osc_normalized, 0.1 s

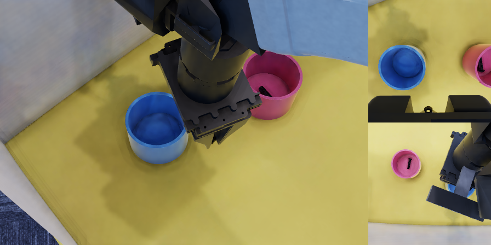R 261 49 92, 17 -7 -98, -30 -95 2, 10. Camera 121 214 555, 34 -30 -89, -64 -77 1

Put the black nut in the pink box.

[0.026, -0.158, 0.009, -0.004, -0.007, -0.021, 1.00]
